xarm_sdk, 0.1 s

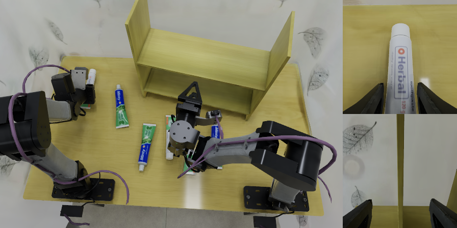R 275 -34 230, 98 -22 1, 1 -1 -100, 58. L 377 367 48, 76 0 -65, 0 -100 0, 34. Camera -102 2 893, 41 4 -91, 5 -100 -2
right.set_servo_cartesian([274.8, -34.3, 230.1, -89.6, -0.4, -102.6])
right.set_gripper_position(554)
left.set_servo_cartesian([377.1, 366.6, 48.5, 179.7, -49.2, 0.3])
left.set_gripper_position(320)

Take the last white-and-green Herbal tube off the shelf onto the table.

right.set_servo_cartesian([274.9, -34.0, 230.3, -89.6, -0.4, -102.5])
right.set_gripper_position(557)
left.set_servo_cartesian([375.4, 365.6, 34.4, 179.9, -50.5, -0.2])
left.set_gripper_position(252)
